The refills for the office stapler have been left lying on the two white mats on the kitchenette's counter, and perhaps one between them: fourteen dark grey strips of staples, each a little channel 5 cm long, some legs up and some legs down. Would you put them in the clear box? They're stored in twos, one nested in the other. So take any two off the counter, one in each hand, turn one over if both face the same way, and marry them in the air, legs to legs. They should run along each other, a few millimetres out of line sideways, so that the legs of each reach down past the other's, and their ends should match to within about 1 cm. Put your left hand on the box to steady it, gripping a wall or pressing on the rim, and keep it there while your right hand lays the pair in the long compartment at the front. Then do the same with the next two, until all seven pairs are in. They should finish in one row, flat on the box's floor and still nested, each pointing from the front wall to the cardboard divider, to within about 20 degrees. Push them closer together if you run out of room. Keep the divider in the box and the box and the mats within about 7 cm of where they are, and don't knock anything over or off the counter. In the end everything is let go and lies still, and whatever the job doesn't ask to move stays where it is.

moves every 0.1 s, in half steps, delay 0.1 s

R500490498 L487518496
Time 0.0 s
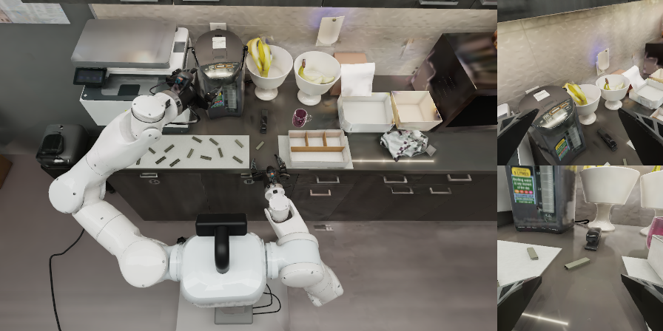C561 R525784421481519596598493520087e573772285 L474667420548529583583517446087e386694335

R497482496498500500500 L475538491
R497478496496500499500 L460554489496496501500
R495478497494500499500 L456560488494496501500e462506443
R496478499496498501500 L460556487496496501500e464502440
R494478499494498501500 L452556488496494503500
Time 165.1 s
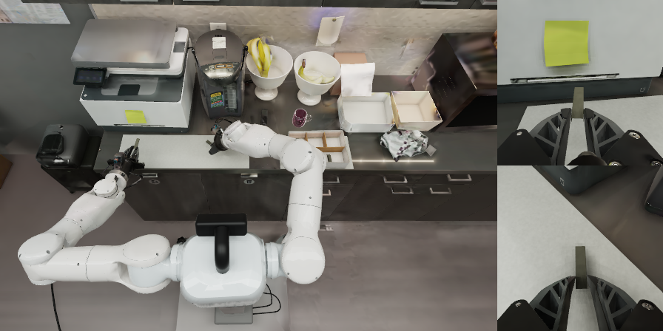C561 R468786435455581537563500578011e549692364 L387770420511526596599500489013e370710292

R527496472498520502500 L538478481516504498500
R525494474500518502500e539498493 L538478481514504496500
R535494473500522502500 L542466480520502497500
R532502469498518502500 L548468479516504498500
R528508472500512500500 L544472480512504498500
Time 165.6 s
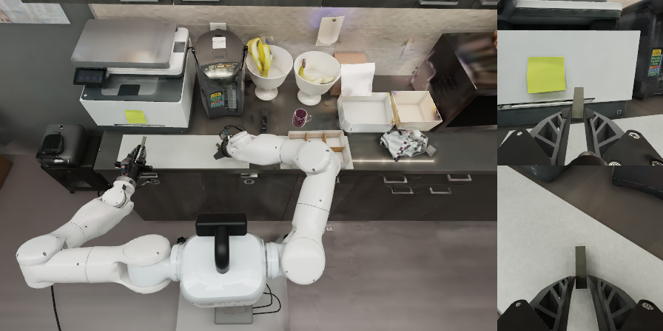C561 R478786429464581546578500563011e559691362 L398761416514508599599500486013e370709290

R516516484500506502500 L542468482508500499500
R507522491 L542472482
R503516495 L527480488
R502508498 L506488497508502543500
R498504500 L496496501514502589500
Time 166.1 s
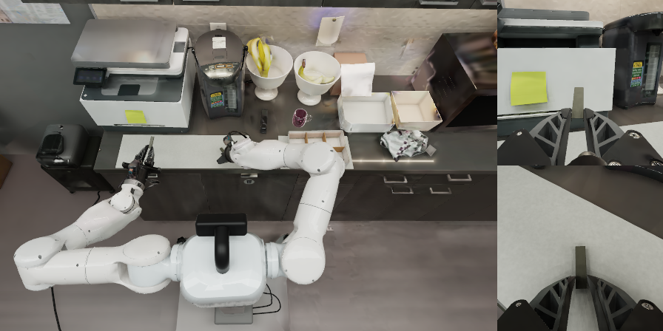C561 R481790426465581547580500559011e562692362 L408755412515504599598507484013e370707289

R498504498500502500510 L498498500516504601500
R498502498500502500510 L498500500516504601500
R498494498500500500507 L496500501518502601500
R497490496 L496500501518502601500
R497484496494500497500 L500502500516504601500
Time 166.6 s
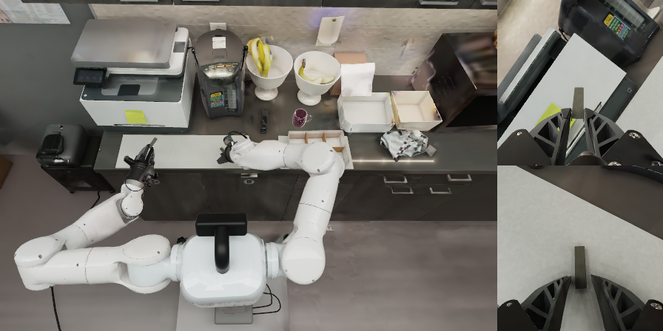C561 R481790427466581548581500559020e561692362 L407754412515503599550586489013e370708289

R498478500487500492500 L498502500516502601500
R493474509480500487500 L496500501516502601500
R492476513475500481500e449494509 L498502500514504601500
R490476517473500479500e435502513 L496500501516502601500
R489480520473502481500 L494500501516502601500
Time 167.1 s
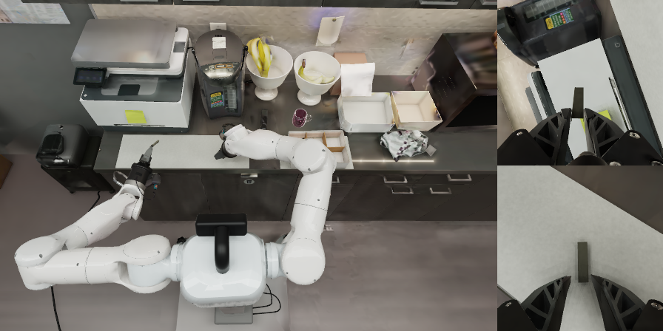C561 R481787425477592531580500560020e554689363 L408754412516503599457590504013e370708289

R487486522486502490500 L496502501512502575500
R489492524 L494500501509500551500
R490498515498502500500 L496502501506500544500
R490498514e466494499 L498500500506500544500
R487496512498500500500e465490497 L496500501505500538500
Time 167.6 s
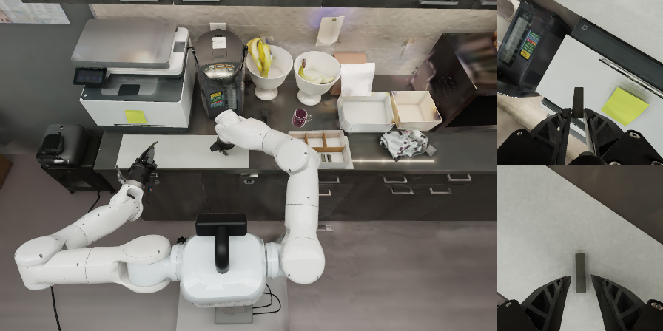C561 R479785429484596521581501559020e543691364 L407754412515503599414549512013e370708289

R502494512 L498500500510502561500
R501494508 L498502500515504593500
R501496504 L494502501508500559500
R498496502 L492500501502498516500
hold
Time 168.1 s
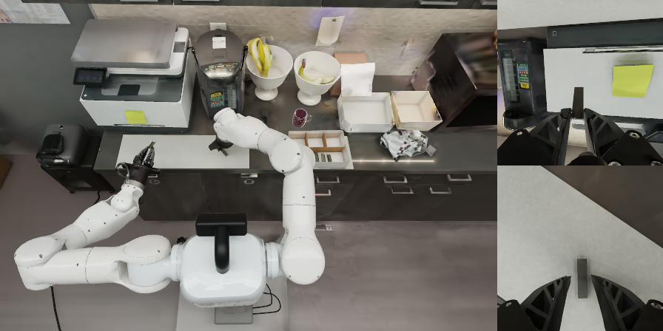C561 R478785430484597520581500559020e539690364 L407754412515503599401500515013e370708289

hold
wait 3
R495514511
R491528521500496498500
R494532517
R495528511
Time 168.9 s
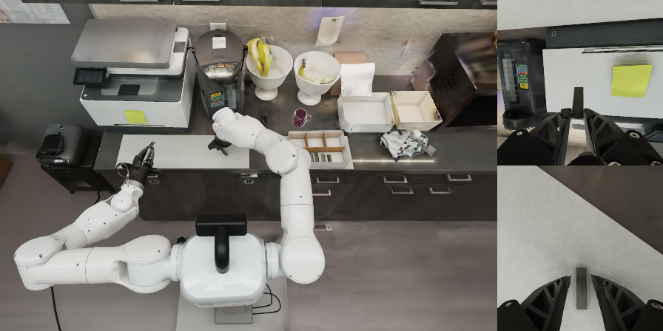C561 R477788433485597521579500561020e536693365 L407754412515503599401500515013e370707289

R499516506500502500495
R500510500500500500495e485490496
R502504500500500500490e487484496
R508504501502500498492
R504504499
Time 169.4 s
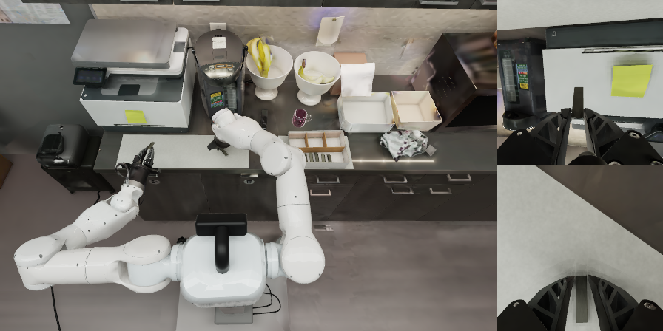C561 R476790434484597521580500560012e533694364 L407754412515503599401500515013e370708289

R502504498
R508482497 L526500500
R516460496e505458491 L555500501
R526452498500502500506e515448488 L577498500501504496500
R538458501504502497500 L581498501501504496500
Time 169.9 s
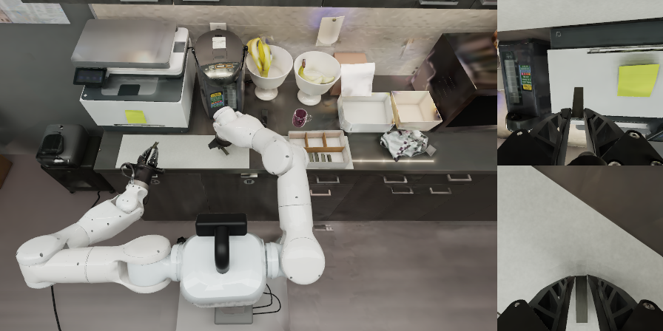C561 R478786433484597521580500560012e535689363 L413754412514503599401499514013e370710291

R540468497502504500500 L579500501
R542472494502504502500 L581500499502504498500
R546478494502506502500 L583500499504506497500
R548480494502508500500 L581502499504504497500
R546482494504508499500e528464484 L581502499504504497500
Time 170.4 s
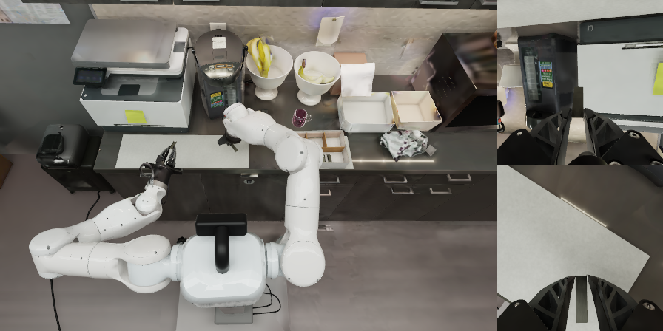C561 R489778433485596524583499556012e543680361 L431754413516501599401499516013e371717299

R548482494504510501500e530464482 L583502499501506496500
R552484493504512499500 L581502499501506496500
R550484493504512499500 L581502499504506497500
R547484492504514501500 L583502499506506497500
R550484493506516503500 L579502499504506497500
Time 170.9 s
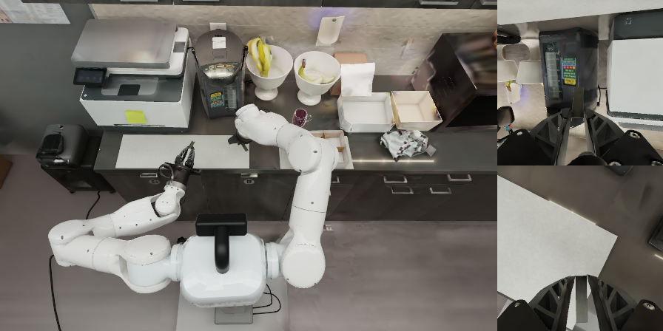C561 R501774432487595529588498547012e551672357 L450754413520497598402499520013e375727309

R548484494504516501500 L579504499503506495500
R549484491504518501500 L579502499505506495500
R548484496505518503500 L581504499506508497500
R547486492505520503500 L579502499506508497500
R548484494505522503500e546498482 L579502499506508497500
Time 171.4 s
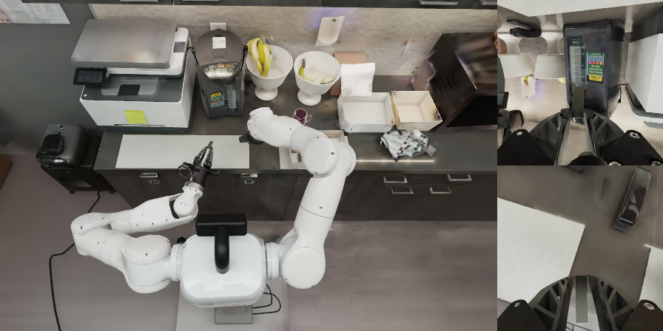C561 R514770431490593535595498531012e560668351 L468754413525491596403499525013e383738318

R547484492503522504500e550502483 L578502497506508497500
R541484492501522506500 L578502497507508495500
R541482492501522504500 L579502499507508495500
R548482496502524502500 L579502499508508497500
R548484496500524502500e544512484 L578500497508508497500
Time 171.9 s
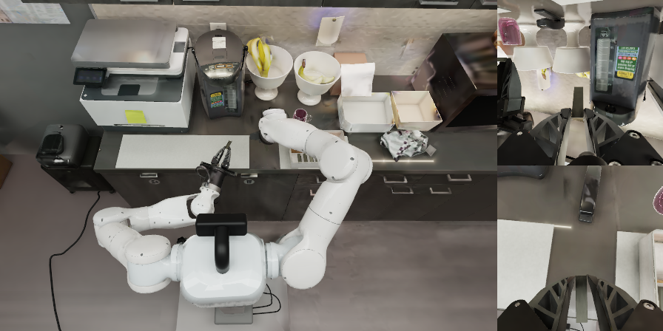C561 R526765429496592539599500510012e570667347 L487754413531484594405499531013e394747327

R548484494499524504500e550520485 L578500497507508495500e553520537
R539484493499522506500 L578500497507510495500e553516537
R540484495499522504500 L581498499510510497500
R544482496496524503500e533518488 L581498499510508497500
R544484496496524503500e537526491 L574498498507508495500
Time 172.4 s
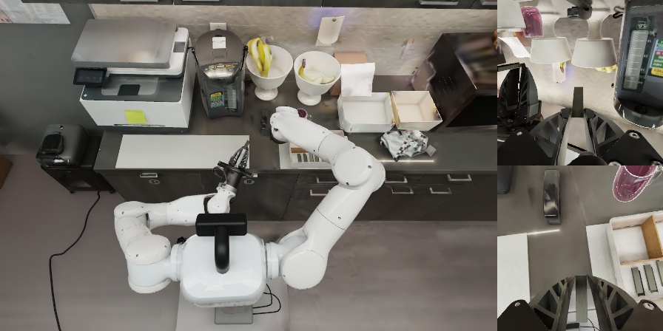C561 R539762428502593537599502488012e579669343 L505754414536475590407499537013e407752335

R536484497497524505500 L574498496507510495500
R538484497494524503500 L578500497508510497500
R533486502496518503500e532538500 L560500498506506497500
R526488500497518505500 L558498496505506495500
R532486498494520503500 L566498497507508495500
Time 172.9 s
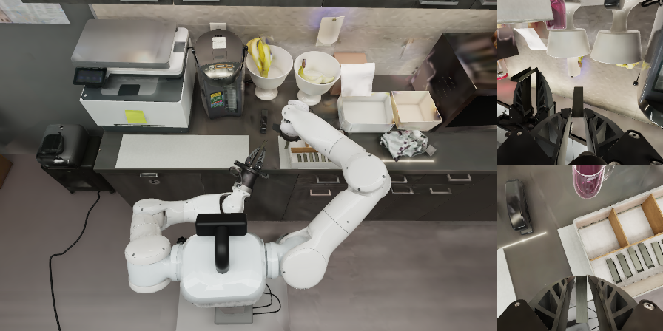C561 R550758426508594532595503469012e587676341 L521754414541468586410500543013e420756339

R534486499494520503500 L572498496508510497500
R530488500494520503500 L566500497506508497500
R526488498494516503500 L558498496506506497500
R524490499494514503500 L556496496506506497500
R524490499496510501500 L550498497504506497500e546494512
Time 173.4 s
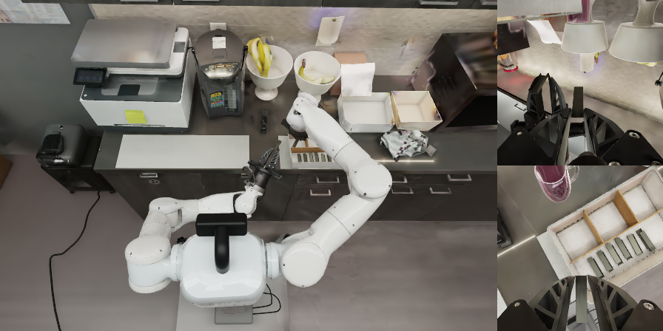C561 R559755425513596525588500453012e592687342 L536754414545462581412500548013e433757341

R522492499498508502500 L546498496504504497500
R536486497 L540496497
R546484498 L536498497502502498500
R536486499 L524498497
R514490500 L524500497
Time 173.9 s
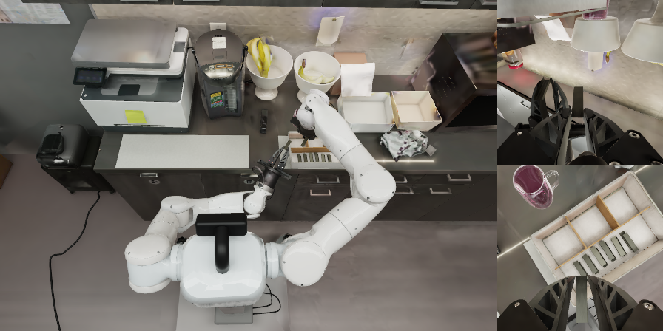C561 R567753425513597522586500449012e595690341 L545753414546460579413500550013e442757342

R502496502 L526500497
L530498496
L530498496
L526500497
L522500497
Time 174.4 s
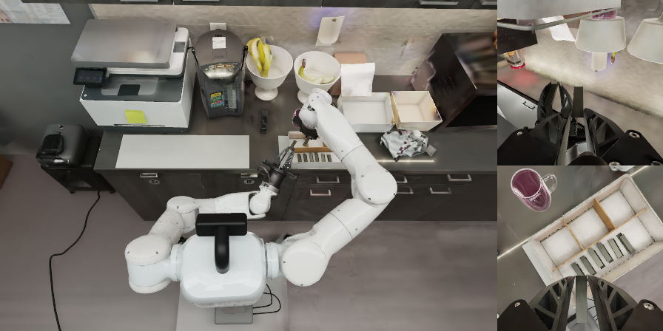C561 R568752425513597523586500449012e595691340 L550753414546459579413500550013e448757342

L518500498
L518498498
L518498498
L516498496
L510500497
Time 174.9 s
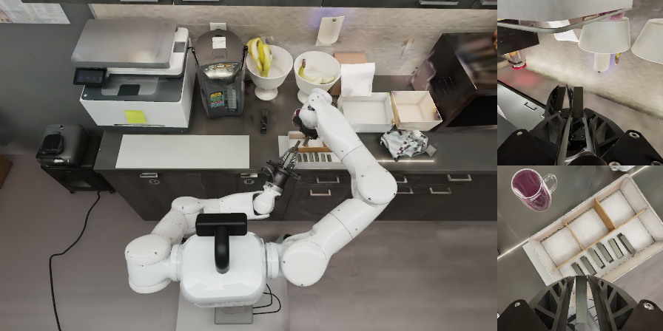C561 R568752425513597523586500449012e595691340 L554753414546460579413500550013e452757342

L504500497
hold
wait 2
L521498493
L535498487500502502500
L532496486
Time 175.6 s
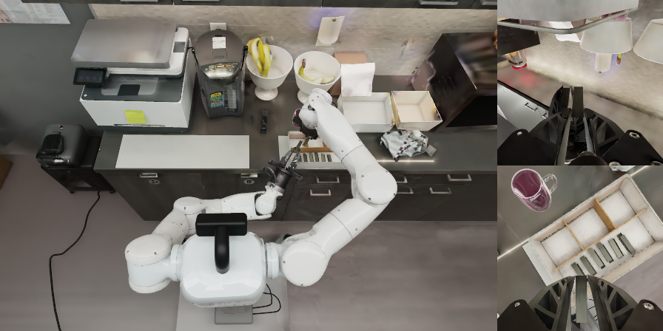C561 R568752425513597523586501449012e595691340 L557753413546460579414500550013e454756341

L523498491
L522498495
L516494500
L510490503
L505488507
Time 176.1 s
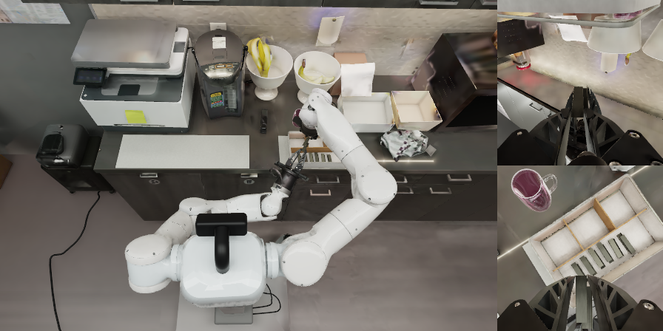C561 R568752425513597523586501449012e595691340 L562753412547460579414499551013e459756341

L505486507
L503490510
L502492512
L500494512
L501494508
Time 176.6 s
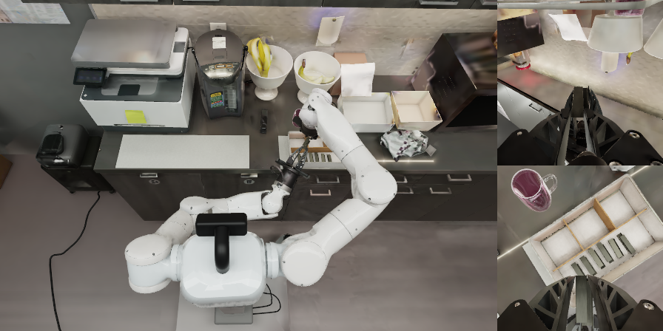C561 R568752425513597523586501449012e595691340 L563751414547460579414499551013e459755341

L503496504
L500496502
L500498502
hold
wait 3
R502500498498500500514
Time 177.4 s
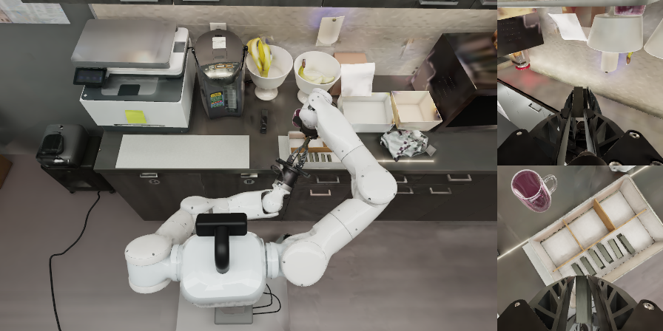C561 R569752425513596523586501449012e595691340 L563751414547460579414499551013e460754341

R503500495498500500512
R501502492500500500507
R498504488
R495502491
R497500494500498500500
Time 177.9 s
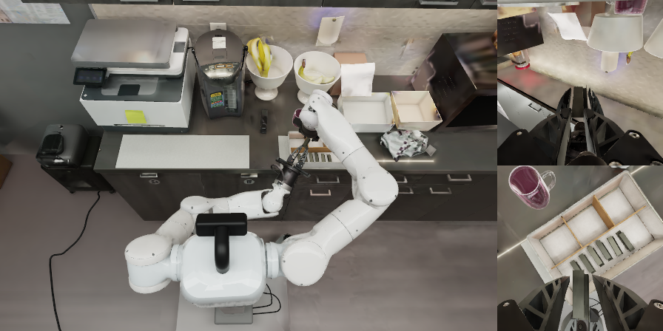C561 R568752423512597522586501449023e596692339 L563750415547460579414499551013e460754342

R500498498500498500494
R502498498500498500494
R502498500500500500489
R500498500500500500492
R500498500500500498495
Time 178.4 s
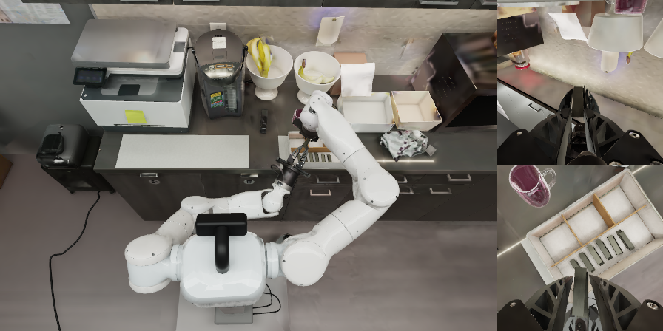C561 R568752423512597522587501450016e597692339 L563750415547460579414499551013e460754341

R502498500500500498495
R502500500500500500495 L500500500500500500514
R500500500500500500505
L498500500500500500496
L496502503500500500489
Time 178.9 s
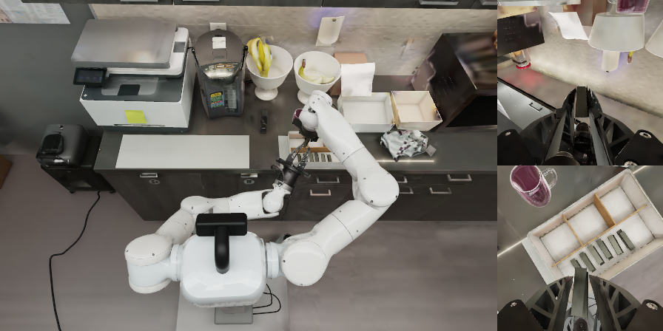C561 R568752423512597522587501450015e597692339 L564750414547460578414499551022e460754341

L498500502500500500494
hold
hold
hold
L500500498500500500515
L497500494500500500515
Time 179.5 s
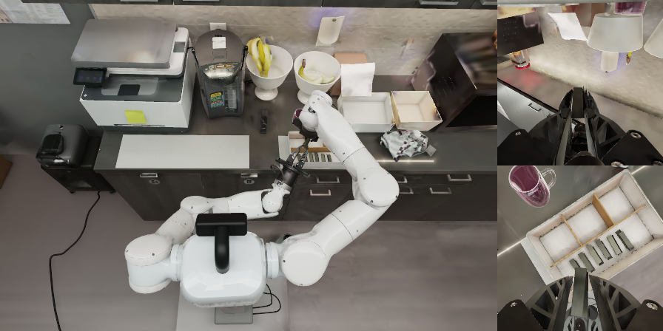C561 R568752423512597522587500450015e597692339 L563750414547460578414499551017e460754342

L492500489500500500509
L490502485
R520502501500488500500 L495528491485498508500
R541506505500474500500 L500552498472496516500
R561514506500472500500 L502554500468494516500
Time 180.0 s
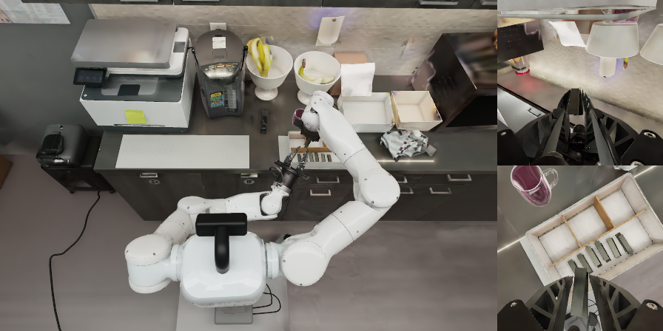C561 R571753423511597523590500457015e598692338 L562754413547468582413499550029e457755341

R567522505500474500500 L502552500468494514500
R547518502498484500500 L502530498479498509500
R542520500498486502500e508498485 L500528500483498508500
R553526505500480502500e512504484 L498540502477496511500
R561526502500484498500 L502536500479496511500
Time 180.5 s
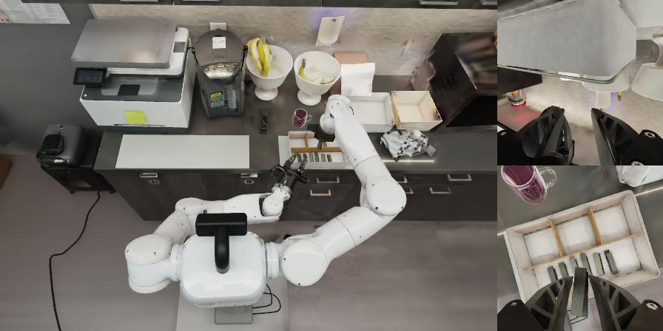C561 R584757424506597525597500477015e601693333 L562765414546494588411500546029e455757341

R551532503500482500500 L502532500479496511487
R559536502498480498500 L504536499475496511487
R574538496497482496500e471436506 L504532497479496509492
R580548493497478496500e487480506 L504522497490498503500e507492505
R568556495498476498500 L502520498e505494505
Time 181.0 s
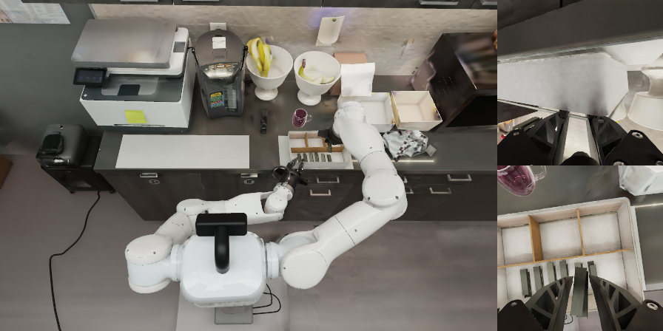C561 R596766426501596526600500495015e598683332 L563774414543515589410500543016e457757340

R546552496498484498500 L500516500
R528548500498494500500 L502510498
R519548504e487504522 L502510498
R512554502e485502522 L502510498
R510554497 L499510496
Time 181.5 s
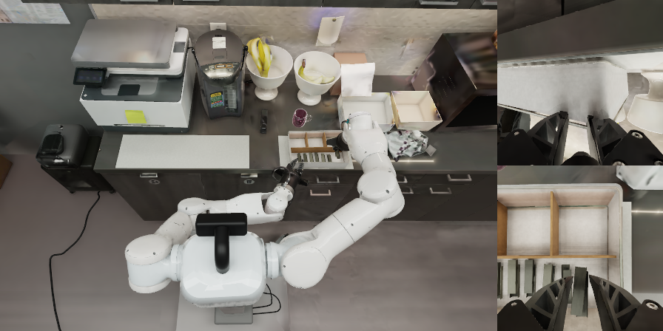C561 R605779426499597526600500505015e597686335 L563776414542514589410501543016e458756341

R503534495 L499508496
R500526500 L499508496
R499528504 L499508496
R496524501e486496514 L500508498
R496514501e485490512 L500508498
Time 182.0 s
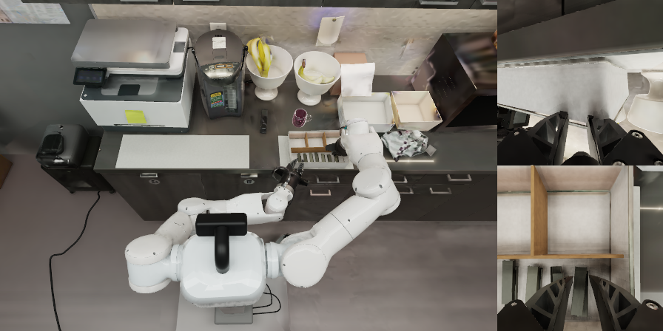C561 R606788426499597525600500505015e596689338 L563776414542514589410501543016e458756341

R504512499 L499508496
R502510500500500500514 L499508496
R498504500500500502506 L500508498
L500508498
L500508498
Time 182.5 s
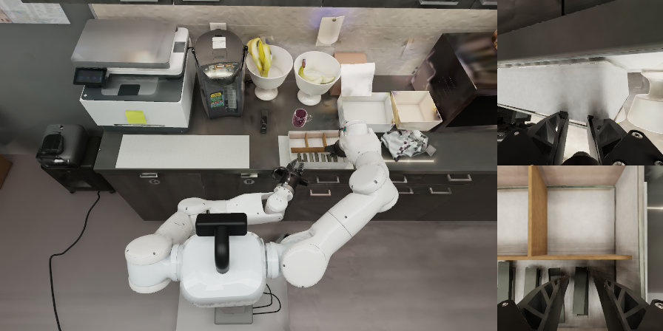C561 R606790426499597525600500505023e594688340 L563776414542514589410501543016e458756341

L500508498
L500508498
L500508498
R500494500 L500508498
R500488500 L500508498
R500484502 L500508498
R498484500e488480504 L500508498
R500484500e486478504 L500508498
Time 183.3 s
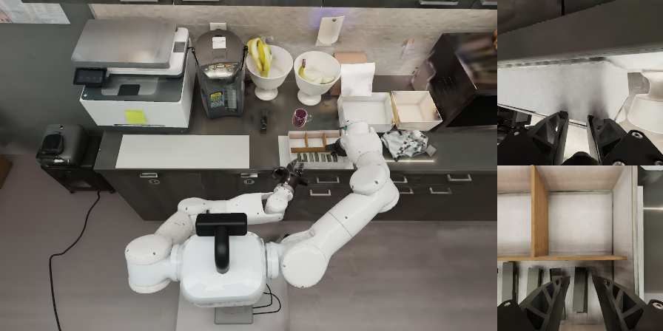C561 R606788426498597525600500504022e594687340 L563776414542514589410501543016e458756341

R502484500 L500508498
R500492498 L500508498
R498498500 L500508498
R496500499 L500508498
L500508498
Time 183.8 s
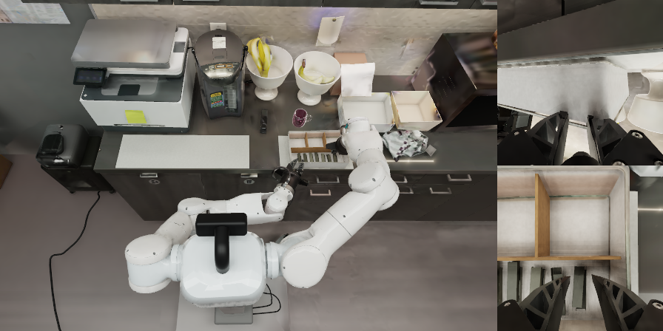C561 R606785426499597525600500505022e593684340 L563776414543514589410501543016e458756341

L500508498
L500508498
L500508498
L500508498
L500508498
L500508498
L500508498
L500508498
L500508498
R500486500 L500502498
R500472500 L500496500
R501460504 L500484500498500502508
R500458502 L498472502498500500508
R500458502 L494462499502500498512
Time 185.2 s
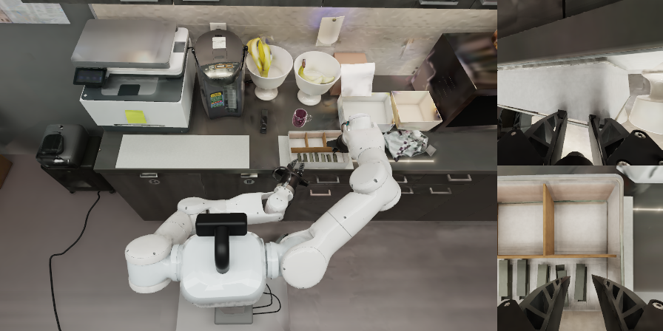C561 R606780426499597525600500504022e593682339 L563775413543517589410500544021e457756341

R500460500e484468498 L487462496502500498508
R500460500502500500505e480464499 L483470490502500500512
R506458497502500498505 L476474487502498500509
R501464492500502498512 L474480485502498498511
R495466491502502500510 L476482483500500498507
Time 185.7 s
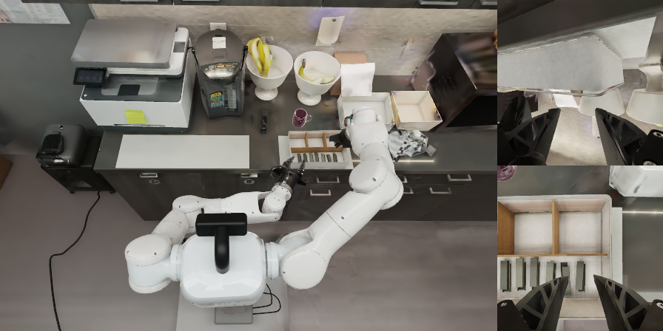C561 R606769426499597526600500504028e590675337 L560769411543516589410500543040e453755343

R492472487504502499514 L476484483e473496510
R492476485504504501510e488464484 L478484485e477494509
R490482483502504502505e480462487 L480484487
R500484482502504498500 L482486486
R496488482 L484486488
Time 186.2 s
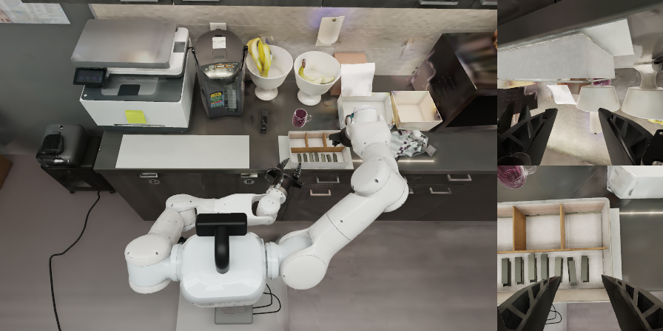C561 R604763423500596528600500501043e588668333 L554766406543516589410500544045e447755343

R492488487502502500500 L486488490
R497494492e483480496 L491492493
R497494492e478478501 L491494495
R498494488 L489492493
R496492488 L489492491
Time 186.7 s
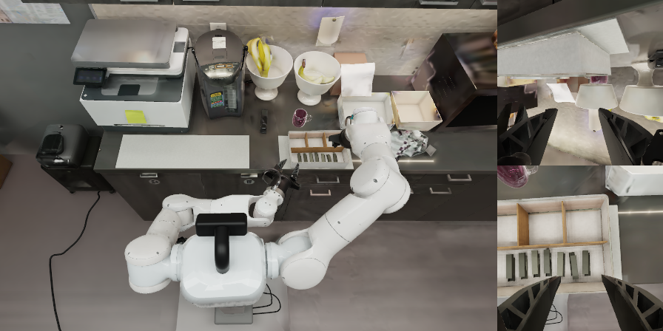C561 R602760420501596529600499500043e586663330 L552764404543516589410500544045e444756343

R495492491 L489492491
R495492493e484482498 L489492491
R497496494e484486502 L493494495
R504498497 L498496498
L498496500
